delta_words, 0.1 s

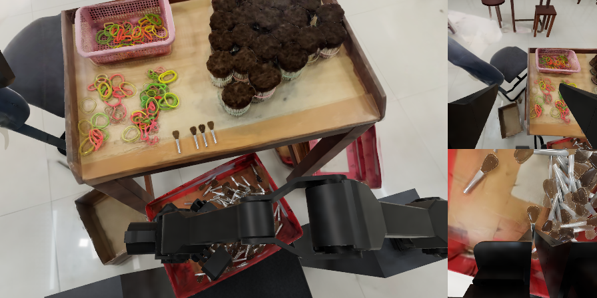R -70 709 29, 0 100 -1, 77 -1 -64, 2. L -341 288 221, -21 65 73, 96 -1 28, 85. Camera 577, 0 94 35, 100 0 0

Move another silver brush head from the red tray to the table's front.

R left 5 up 13 near 3 ccw 1 tipleft 1 close 2 L right 0 tipaway 0 open 1
